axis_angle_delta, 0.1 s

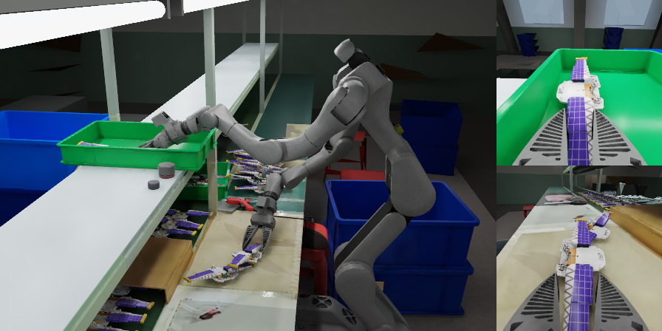R 341 51 22, 17 84 -51, 98 -20 -1, 71. L 823 35 395, 89 2 -46, 3 -100 1, 46. Camera 104 1778 1013, 14 -93 -34, -99 -15 0

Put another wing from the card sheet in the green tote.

right position: 0.0 0.0 0.0; gripper: 7.1
left position: 0.1 0.4 0.0; rotation: 0.78 -0.16 0.61 0.4; gripper: 0.1
